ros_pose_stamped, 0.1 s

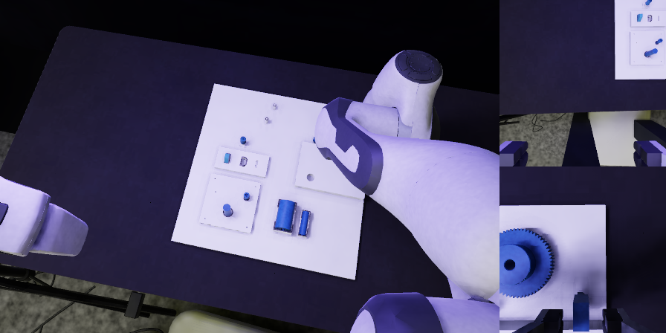R 681 -220 44, 0 0 -100, 2 -100 0, 29. L 326 253 314, -1 -1 -100, 1 -100 1, 78. Camera 305 -50 807, 33 7 -94, 22 -98 0
right_pose: {position: {x: 0.6815, y: -0.2198, z: 0.0442}, orientation: {x: -1.000, y: -0.009, z: -0.002, w: 0.001}}
right_gripper: {position: 0.0287}
left_pose: {position: {x: 0.3257, y: 0.2530, z: 0.3136}, orientation: {x: 1.000, y: 0.003, z: -0.007, w: 0.006}}
left_gripper: {position: 0.0779}

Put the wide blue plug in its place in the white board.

right_pose: {position: {x: 0.6825, y: -0.2190, z: 0.0343}, orientation: {x: -1.000, y: -0.009, z: -0.001, w: 0.001}}
right_gripper: {position: 0.0296}
left_gripper: {position: 0.0780}
